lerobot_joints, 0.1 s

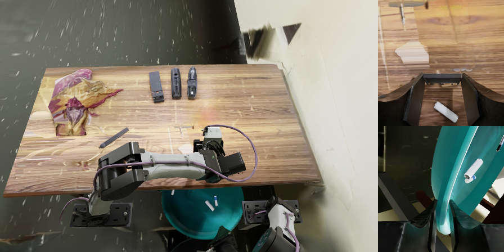R joints 138 127 38 -16 39 28, -53 -137 -107, 57 33 -75, 69 31 66, 16. L joints -77 116 84 -42 -53 -68, 209 -69 81, 81 3 -58, 1 -100 -4, 51. Camera -124 14 876, 49 -3 -87, -2 -100 2
{"right_j1.pos": 138.2, "right_j2.pos": 126.7, "right_j3.pos": 37.7, "right_j4.pos": -16.3, "right_j5.pos": 38.8, "right_j6.pos": 27.5, "right_grip.pos": 18, "left_j1.pos": -76.6, "left_j2.pos": 116.4, "left_j3.pos": 83.7, "left_j4.pos": -41.6, "left_j5.pos": -52.7, "left_j6.pos": -68.1, "left_grip.pos": 59}

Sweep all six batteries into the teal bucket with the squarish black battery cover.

{"right_j1.pos": 138.2, "right_j2.pos": 126.7, "right_j3.pos": 37.7, "right_j4.pos": -16.3, "right_j5.pos": 38.8, "right_j6.pos": 27.5, "right_grip.pos": 1, "left_j1.pos": -76.9, "left_j2.pos": 116.3, "left_j3.pos": 83.6, "left_j4.pos": -41.3, "left_j5.pos": -53.0, "left_j6.pos": -68.5, "left_grip.pos": 12}
